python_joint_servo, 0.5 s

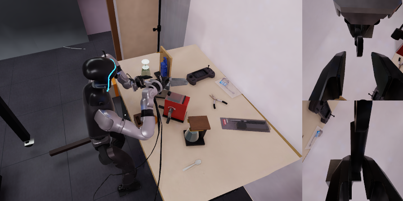R joints -68 -38 40 -21 -58 17 51, 374 20 261, 84 52 -18, -10 48 87, 15. L joints -72 77 -95 -31 -3 8 65, 303 74 226, 74 -54 40, 11 -49 -87, 35. Camera 29 -636 965, 23 60 -77, 93 -36 0
right.servo_j([-1.186, -0.667, 0.690, -0.370, -1.019, 0.289, 0.894])
right.gripper.move(0.015)
left.servo_j([-1.261, 1.352, -1.666, -0.539, -0.044, 0.137, 1.135])
left.gripper.move(0.035)

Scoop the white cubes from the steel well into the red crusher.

right.servo_j([-1.186, -0.667, 0.690, -0.374, -1.019, 0.290, 0.894])
right.gripper.move(0.000)
left.servo_j([-1.395, 1.131, -1.618, 0.020, 0.045, -0.339, 1.032])
left.gripper.move(0.036)
